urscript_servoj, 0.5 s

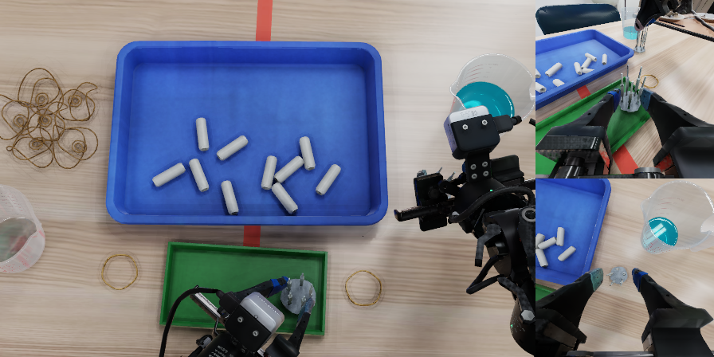R joints 14 37 -29 68 39 9 -30, 354 -222 71, 59 19 -79, 31 -95 0, 45. L joints 6 -8 51 55 -9 10 -27, 209 -61 42, 74 -59 -32, -62 -79 2, 29. Camera 53 -39 900, 32 2 -95, 7 -100 0
servoj([0.2527, 0.6542, -0.5043, 1.1946, 0.6781, 0.1516, -0.5188]) # right
rq_move(133) # right
servoj([0.1005, -0.1326, 0.8826, 0.9654, -0.1504, 0.1717, -0.4685]) # left
rq_move(175) # left

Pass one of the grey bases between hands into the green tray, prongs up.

servoj([0.2527, 0.6542, -0.5063, 1.1946, 0.6768, 0.1551, -0.5185]) # right
rq_move(130) # right
servoj([0.1005, -0.1413, 0.8844, 0.9654, -0.1492, 0.1785, -0.4685]) # left
rq_move(190) # left
